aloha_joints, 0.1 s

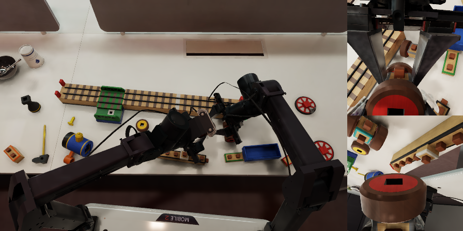R joints 16 108 97 -75 -48 72, 320 -78 173, -19 72 -66, -85 -46 -25, 31. L joints -52 88 72 -20 -4 18, 296 -49 203, 51 -60 -62, -85 -48 -23, 51. Camera 15 5 878, 43 4 -90, 8 -100 0
[-0.908, 1.531, 1.249, -0.358, -0.063, 0.312, 0.58, 0.284, 1.894, 1.686, -1.308, -0.842, 1.256, 0.35]

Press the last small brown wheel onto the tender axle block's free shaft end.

[-0.907, 1.534, 1.247, -0.357, -0.066, 0.305, 0.12, 0.284, 1.894, 1.686, -1.308, -0.842, 1.256, 0.00]
